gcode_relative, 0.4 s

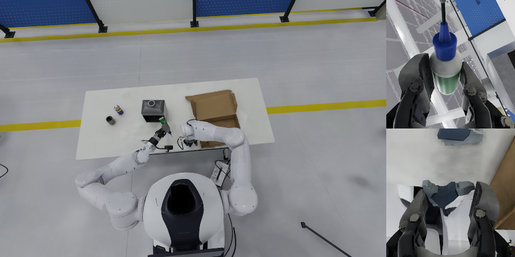R 410 -58 43, -7 0 -100, 16 -99 -1, 60. L 487 99 213, 76 -65 -3, 32 42 -85, 36. Camera 2 -45 1335, 38 -3 -93, -8 -100 -1

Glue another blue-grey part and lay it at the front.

T1 G91 G1 X0.5 Y0.0 Z-13.7 A0.0 B0.0 C0.0 S45.6
T2 G91 G1 X0.0 Y0.0 Z0.0 A0.0 B0.0 C0.0 S22.5
